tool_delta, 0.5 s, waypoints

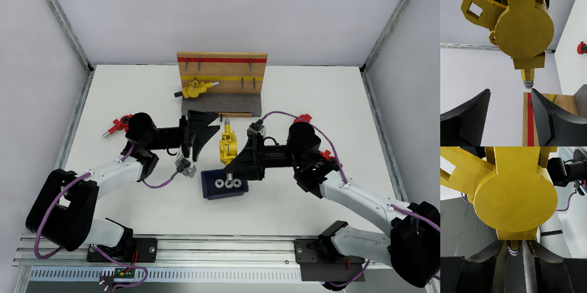R 21 672 317, -100 8 -1, 8 99 -13, 17. L -14 672 455, 100 -7 4, 7 100 -2, 54. Camera 938, 0 87 50, 100 0 0

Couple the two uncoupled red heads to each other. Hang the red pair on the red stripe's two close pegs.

R574524495492543511483 L508510486499503496500
